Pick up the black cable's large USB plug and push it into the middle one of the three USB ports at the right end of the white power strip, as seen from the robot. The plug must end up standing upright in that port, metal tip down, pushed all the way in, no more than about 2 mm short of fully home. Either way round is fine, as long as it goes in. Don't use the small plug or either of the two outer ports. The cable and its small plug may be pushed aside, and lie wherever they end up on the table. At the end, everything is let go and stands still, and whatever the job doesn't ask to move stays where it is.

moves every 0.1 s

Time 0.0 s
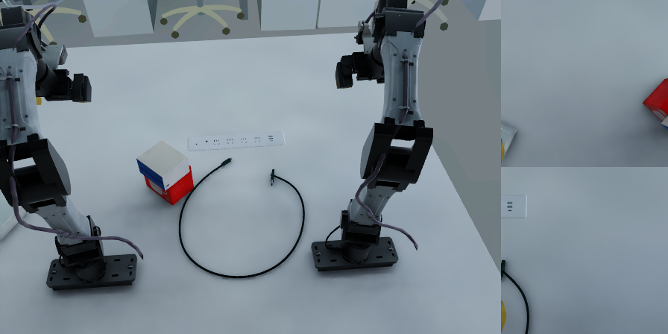C548 R566665465494588548599501511094 L392668454499590545600499504094

R487508499495500503460
R474517498491500505460
R468522498488501507460
R468526498486503507473
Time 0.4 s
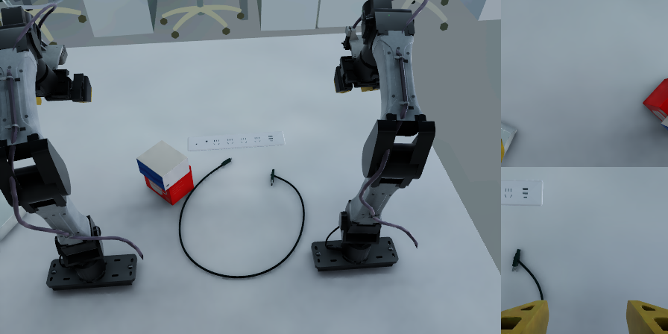C548 R558669465489591539599506514037 L392668454499590545600499504094

R469527498485505507485
R469527498485505506500
R470529498485506505500
R469530497485506505500
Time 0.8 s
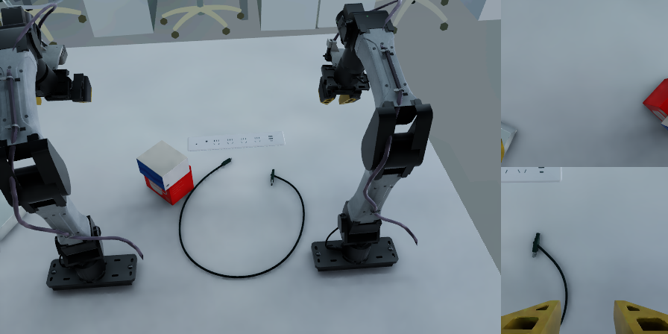C548 R548679464485596524598513512029 L392668454499590545600499504094

R469529497485506505500
R468529498485506504500
R468530498485506504500
R469531498485506503500
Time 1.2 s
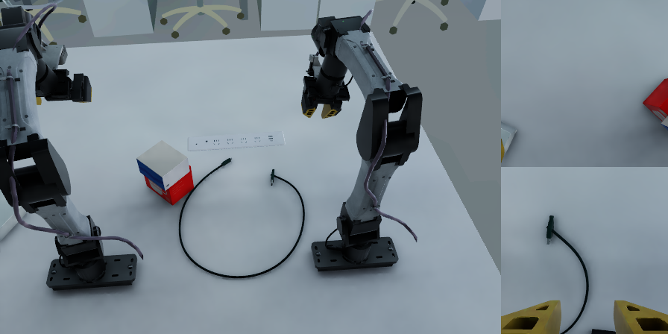C548 R538689463483598508598517507029 L392668454499590545600499504094

R469532499485506502500
R469533499485506501500
R470532498485506501500
R471533497485506500500
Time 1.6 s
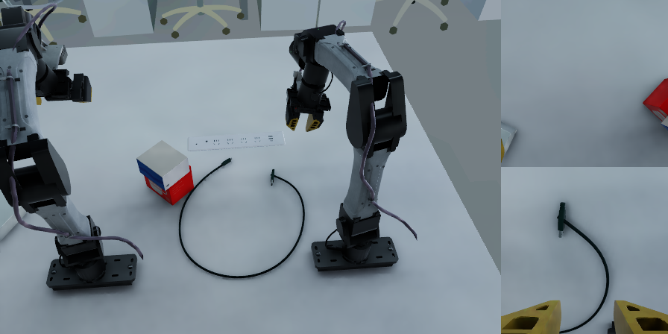C548 R529699463484598492599517501029 L392668454499590545600499504094

R472535498485506499500
R473535498485505498500
R475536498485505496500
R476535499487505496500
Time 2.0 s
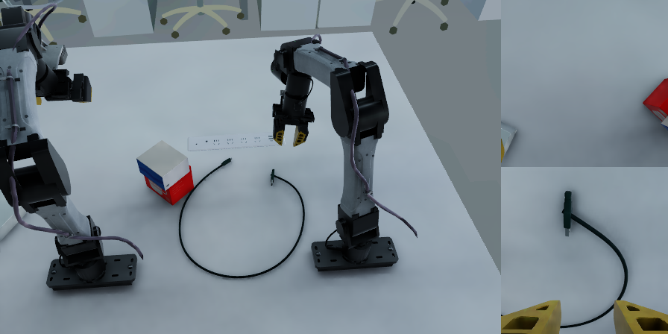C548 R522712461488596474599511496029 L392668454499590545600499504094

R477531501489505496500
R481519504494505498500
R485515505496504499500
R487513507497504499500
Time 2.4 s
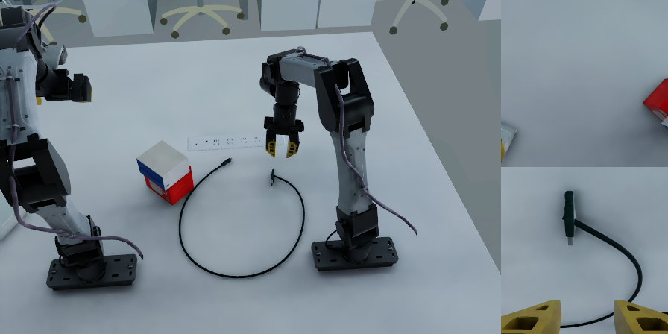C548 R519721460492593464600506493029 L392668454499590545600499504094

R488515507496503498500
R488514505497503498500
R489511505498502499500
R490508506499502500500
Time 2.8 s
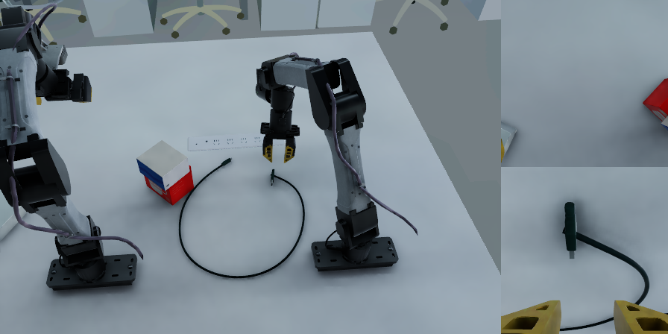C548 R517725460494591459600502491029 L392668454499590545600499504094

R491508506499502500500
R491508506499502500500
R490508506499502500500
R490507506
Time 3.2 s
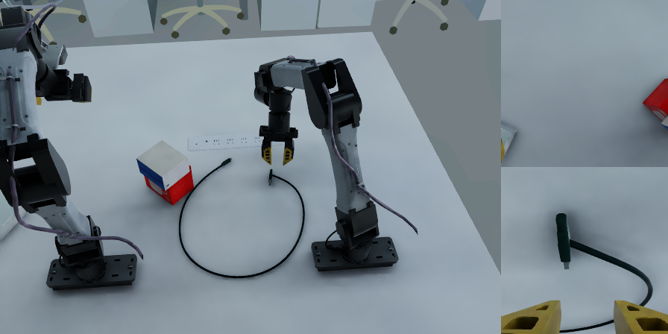C548 R517728460496590457600500491029 L392668454499590545600499504094

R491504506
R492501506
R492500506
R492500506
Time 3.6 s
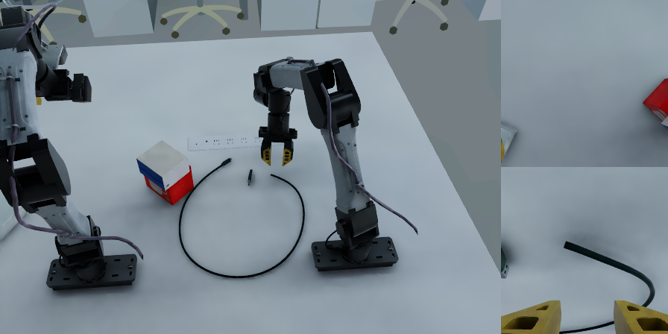C548 R516729460495590457600500490029 L392668454499590545600499504094

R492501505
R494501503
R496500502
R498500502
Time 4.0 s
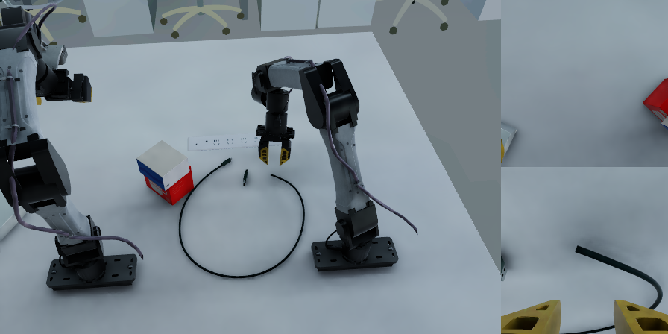C548 R515729462494590458599501489029 L392668454499590545600499504094

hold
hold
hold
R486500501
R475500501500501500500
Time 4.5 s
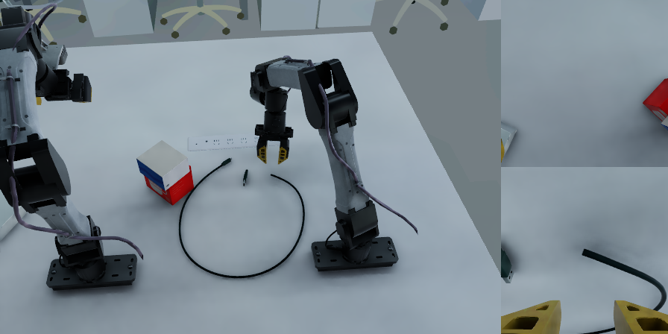C548 R512729463494591459599502489029 L392668454499590545600499504094

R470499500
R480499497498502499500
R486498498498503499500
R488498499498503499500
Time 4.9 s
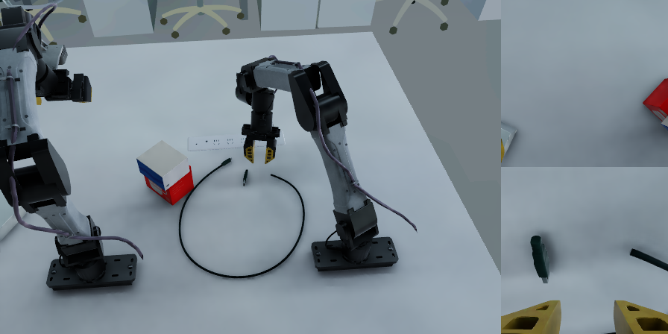C548 R504729463493591459599502489029 L392668454499590545600499504094

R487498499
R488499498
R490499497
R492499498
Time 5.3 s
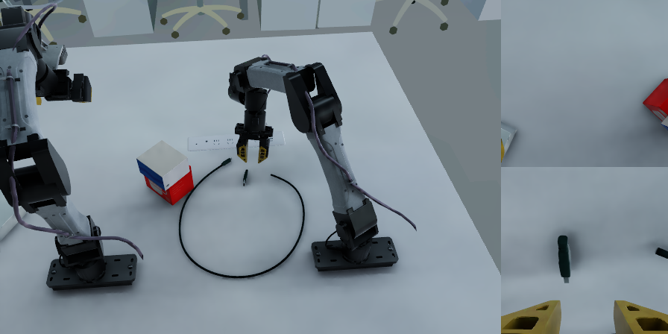C548 R500729464493591459599502488029 L392668454499590545600499504094

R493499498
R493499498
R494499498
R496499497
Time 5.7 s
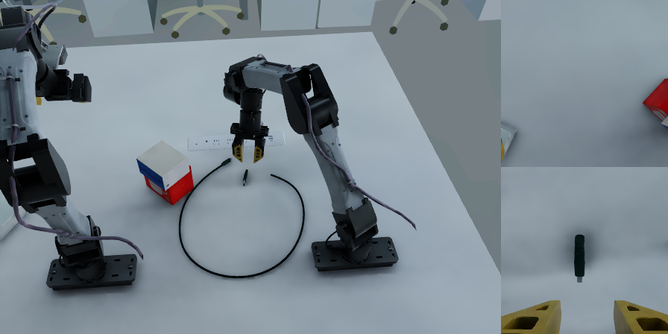C548 R497729464493591459599502488029 L392668454499590545600499504094

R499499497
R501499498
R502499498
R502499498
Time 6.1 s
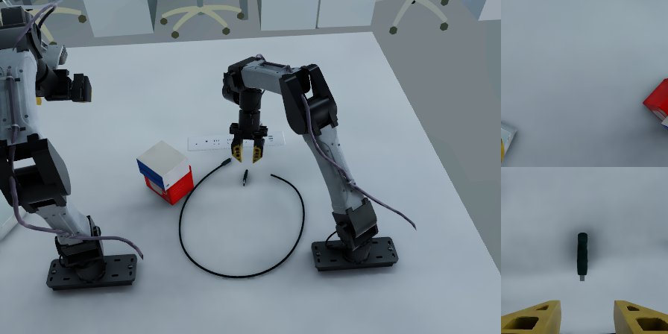C548 R497729464493590458599502487029 L392668454499590545600499504094

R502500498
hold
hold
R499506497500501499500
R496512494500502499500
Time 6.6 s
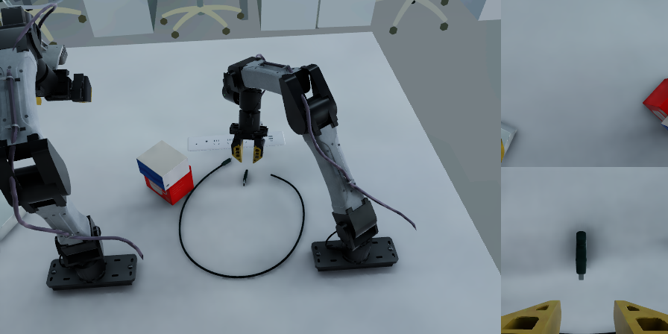C548 R497729463493591458599502487029 L392668454499590545600499504094

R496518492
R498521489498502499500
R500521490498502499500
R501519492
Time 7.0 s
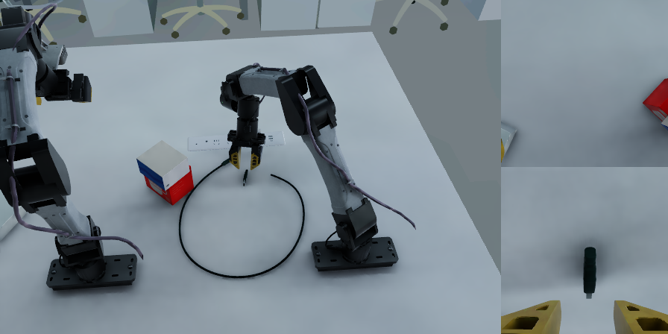C548 R495735462492591458599502485029 L392668454499590545600499504094

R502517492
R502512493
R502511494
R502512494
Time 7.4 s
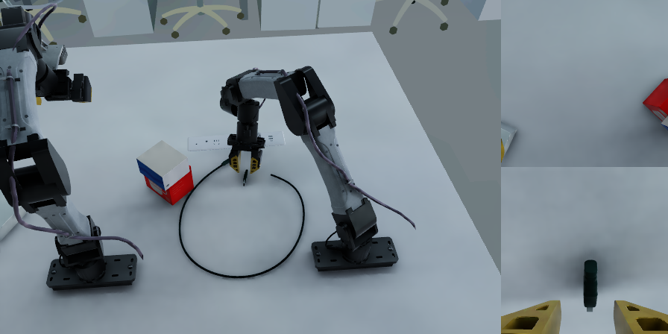C548 R495737461492591458599502485029 L392668454499590545600499504094

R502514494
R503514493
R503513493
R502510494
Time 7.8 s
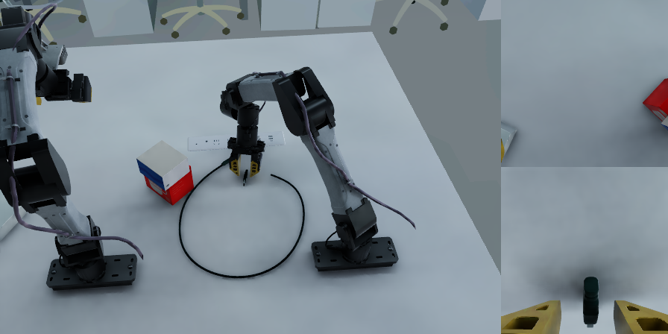C548 R495740460492590458599501484029 L392668454499590545600499504094

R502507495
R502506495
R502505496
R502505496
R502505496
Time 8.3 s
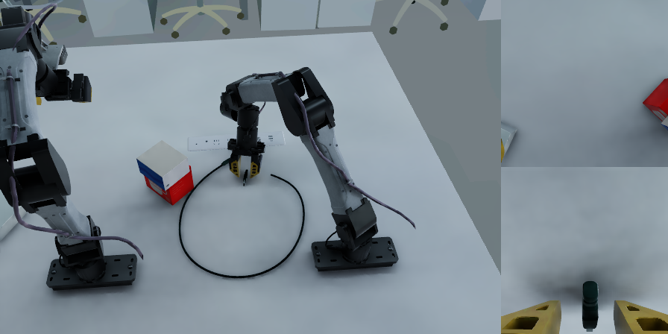C548 R495741460492590458599501484029 L392668454499590545600499504094

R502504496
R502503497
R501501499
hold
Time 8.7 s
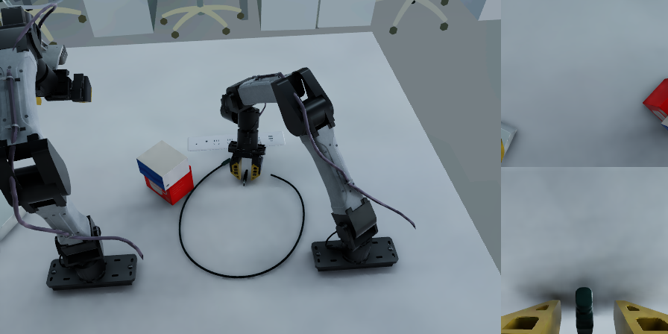C548 R496742459493590457599500485029 L392668454499590545600499504094

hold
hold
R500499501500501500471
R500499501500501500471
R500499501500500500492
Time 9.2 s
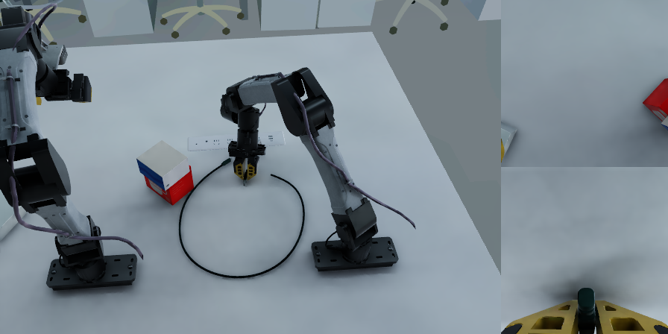C548 R495742459493590457599500484008 L392668454499590545600499504094

R500499501501500500493
R499500501501500500493
R500499501500500500493
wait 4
R500490504501496505493
R501479506501492510493
R502475509501487516493
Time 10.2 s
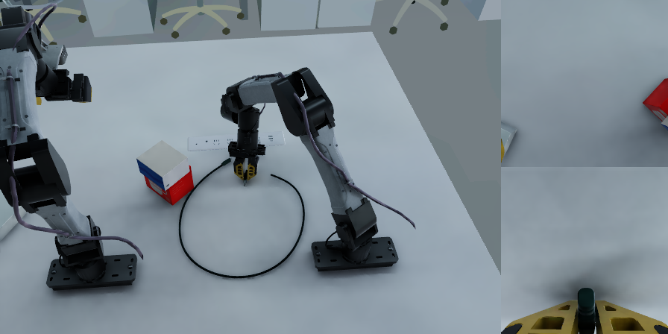C548 R496741458492589455599503489008 L392668454499590545600499504094

R503471513502485521493
R504469519504484525493
R504467520506483526493
R503469520507482527493
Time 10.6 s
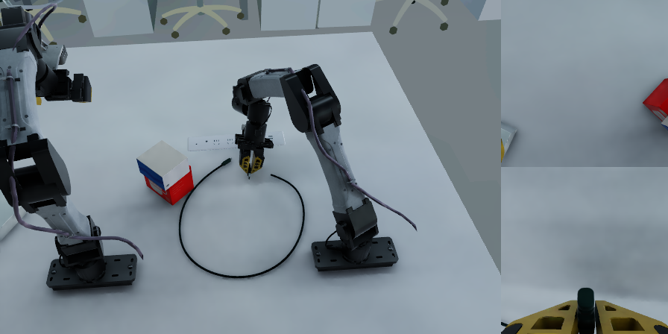C548 R498738462481587454597522502008 L392668454499590545600499504094

R504471520508481527493
R504472520509481527493
R505473521511482527493
R505474522512482527493
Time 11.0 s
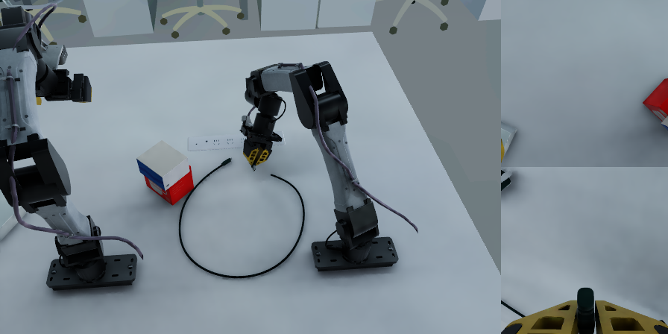C548 R501735467469583454589543518008 L392668454499590544600499504094

R505474522513482526493
R504475523515483526493
R505477522515483526493
R505479522516483526493
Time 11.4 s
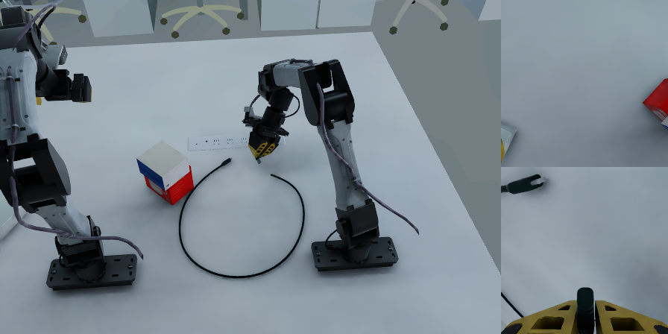C548 R503732473459580456574558535008 L392668454499590544600499504094

R505479523517484526493
R505481524518484526493
R504483524518485525493
R504485524519485525493
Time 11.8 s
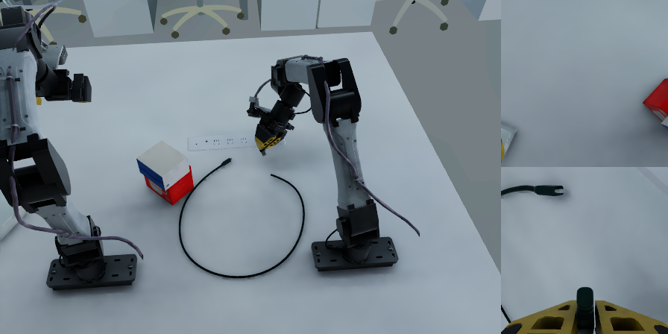C548 R506730478448575460554565553008 L392668454499590544600499504094

R505488523519485524493
R505492522520486523493
R506495522520486522493
R506497520519487521493
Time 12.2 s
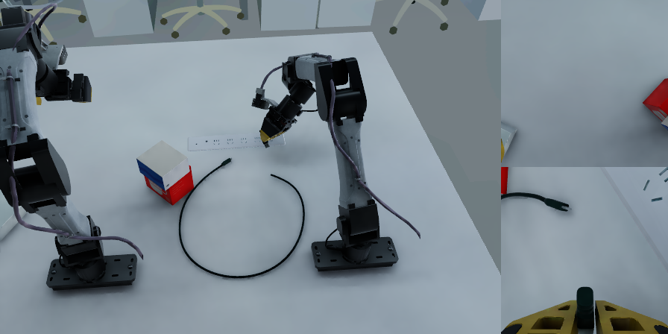C548 R508729485438571467533562571008 L392668454499590544600499504094

R506498520519487521493
R506498521521488521493
R506497522522488520493
R506497521522489519493
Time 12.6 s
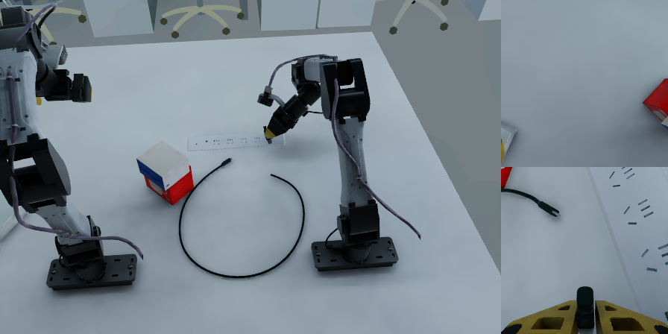C548 R511730490430566472514551585008 L392668454499590544600499504094

R506499520522489519493
R505500519522490518493
R504500518521491517493
R503499514517493514493
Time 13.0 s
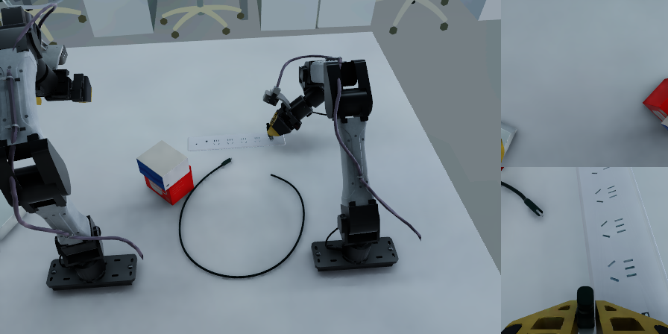C548 R512732496423560479500533594008 L392668454499590544600499504094

R502500510513495511493
R502501508511496510493
R503503507509497509493
R504505506507497508493
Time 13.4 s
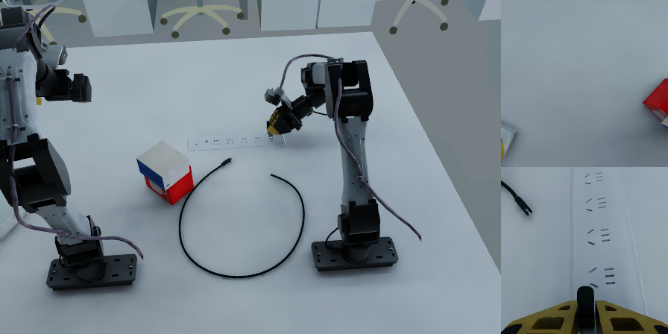C548 R512732499420557482493520598008 L392668454499590544600499504094

R504507505506498508493
R503504504505499507493
R503500502503500505493
R503499499500500504493
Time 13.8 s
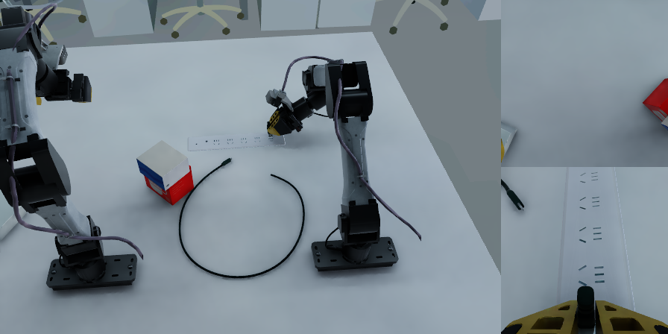C548 R513734500419556484490514598008 L392668454499590544600499504094

R503500498499500504493
R503500499499501503493
R503500500499501503493
R503501498498501502493
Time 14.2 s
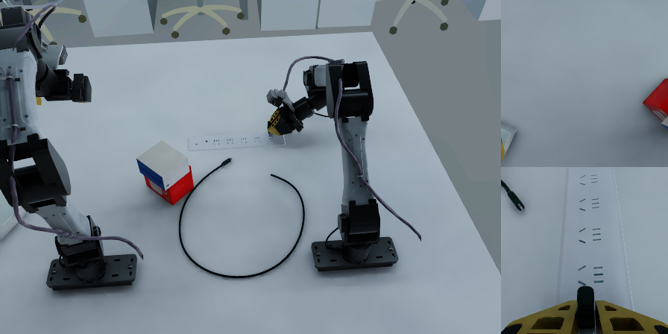C548 R513733500418554484490514599008 L392668454499590544600499504094

R502501498
R501502498
hold
hold
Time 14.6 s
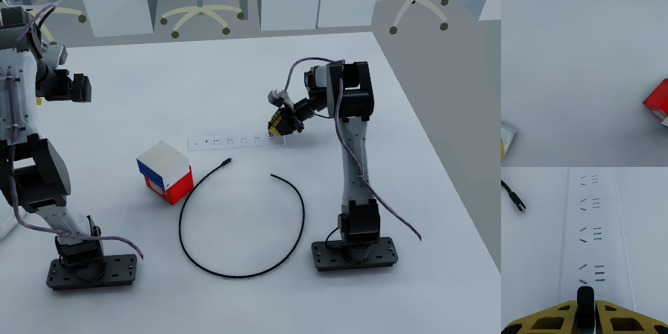C548 R513734500417553484490514599008 L392668454499590544600499504094

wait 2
R501503500
R502505500500500498493
R502507500
R501508500
R501506500
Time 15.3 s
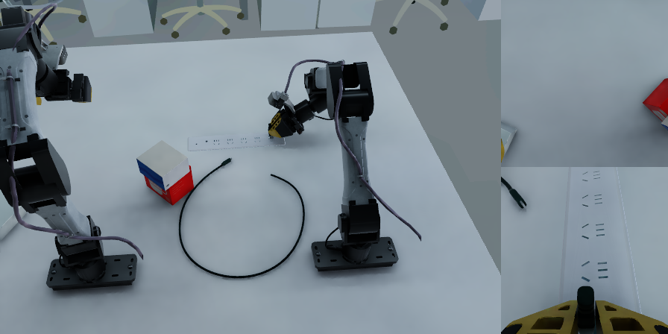C548 R513735499417553484490515598008 L392668454499590544600499504094

R501505501
R501503502
R501502502
R501502502
R501501502
R501501502
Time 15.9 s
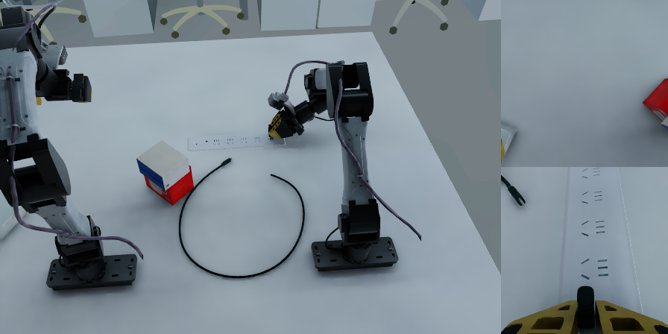C548 R513736499417554484490515598008 L392668454499590544600499504094

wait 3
R502504501500500498493
R502507501
R503508501500499497493
R502509504502500498493
R501509507504500498493
R501509506503500498493
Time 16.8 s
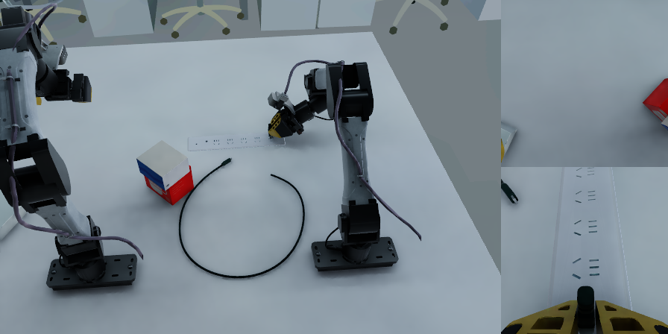C548 R513736501417554485490512599008 L392668454499590544600499504094

R501509501499500499493
R500509501499500500493
R499509501
R499510501499500501493
R499510501
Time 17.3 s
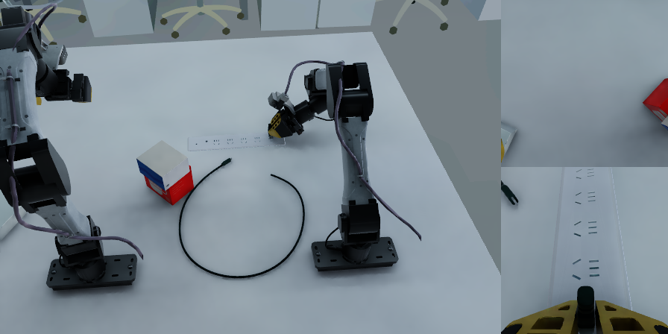C548 R513736501416553485491513599008 L392668454499590544600499504094

R499509501
R500510501
R500510501
R500510501
R500510501
R500509501
R500510501
R499512498502499500493
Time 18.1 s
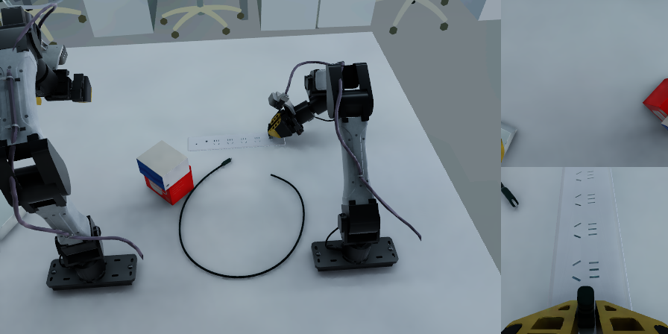C548 R513736501416552485491513599008 L392668454499590544600499504094

R498515494503499500493
R501518492505499501493
R503516493506499501493
R504521492505499499493
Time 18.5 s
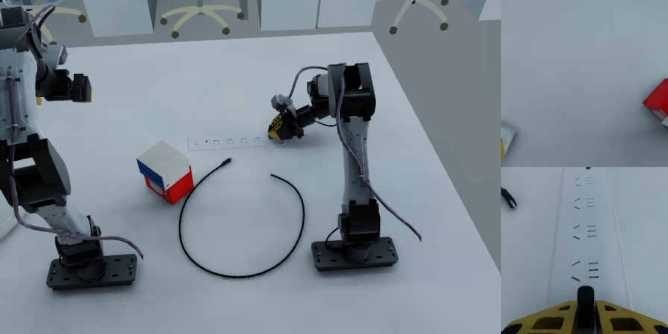C548 R513737500412546490491506599008 L392668454499590544600499504094

R505525490504498497493
R505529488500498494493
R505532487497498490493
R505529488496498490493
